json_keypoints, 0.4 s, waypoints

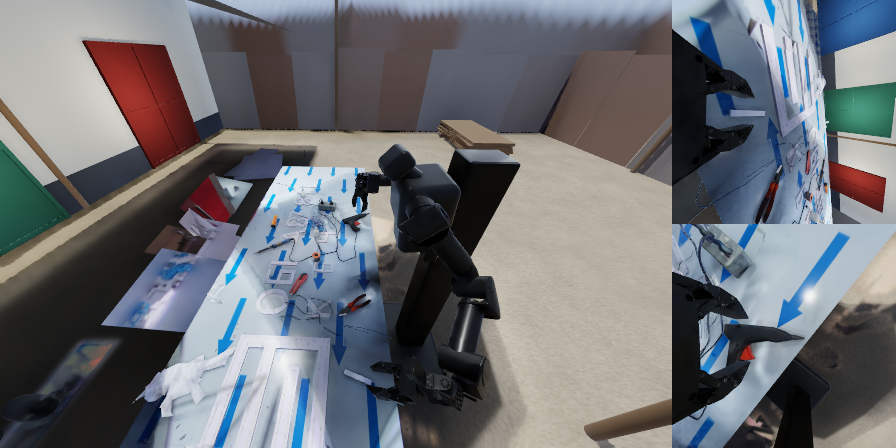R 181 -463 89, 10 9 -99, -64 77 1, 81. L 164 540 70, 80 -25 -54, -30 -95 0, 52. Camera 273 809 944, 4 -79 -61, -100 -5 0
{"right": {"points": [169.1, -473.6, 207.4, 213.6, -501.6, 88.2, 149.2, -423.5, 88.8]}, "left": {"points": [67.9, 570.3, 135.4, 152.9, 505.5, 69.9, 174.9, 574.5, 70.2]}}

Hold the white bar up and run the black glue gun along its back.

{"right": {"points": [170.8, -477.3, 176.3, 214.8, -505.2, 57.2, 151.1, -427.7, 57.7]}, "left": {"points": [69.1, 566.6, 110.7, 155.8, 507.4, 45.2, 174.3, 565.2, 45.5]}}
